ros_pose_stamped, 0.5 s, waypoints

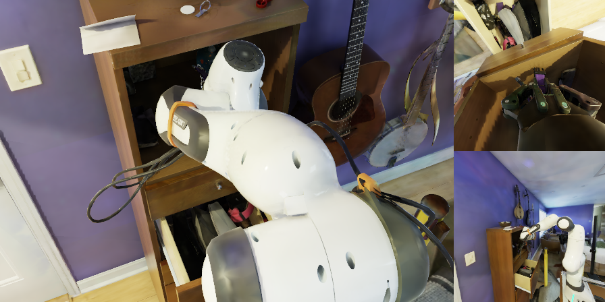R 623 -60 292, 42 9 -90, 24 95 21, 22. Camera -107 147 1093, 62 -22 -75, -33 -94 0
pose: {position: {x: 0.6233, y: -0.0597, z: 0.2915}, orientation: {x: 0.141, y: 0.965, z: 0.077, w: 0.206}}
gripper: {position: 0.0219}

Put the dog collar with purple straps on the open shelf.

pose: {position: {x: 0.6278, y: -0.0579, z: 0.2890}, orientation: {x: 0.140, y: 0.964, z: 0.078, w: 0.211}}
gripper: {position: 0.0000}
